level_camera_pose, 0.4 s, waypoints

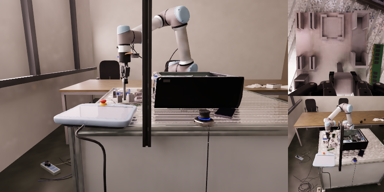R -117 126 1076, 0 100 0, 36 0 -93, 32. Camera 255, 0 20 98, 100 0 0
R471531519500600500536500407032

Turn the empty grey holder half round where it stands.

R470533519500600500528500404000
